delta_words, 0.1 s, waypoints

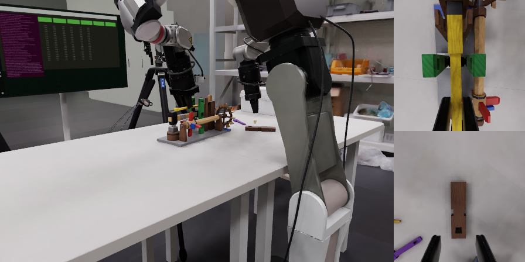R 246 225 1313, 19 98 -5, -22 0 -97, 45. L -40 183 1184, 17 96 20, 76 0 -65, 13. Camera 316, 0 24 97, 100 0 0

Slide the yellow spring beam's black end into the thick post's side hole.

R right 0 tipaway 0 open 1 L right 2 away 3 tipaway 0 close 13
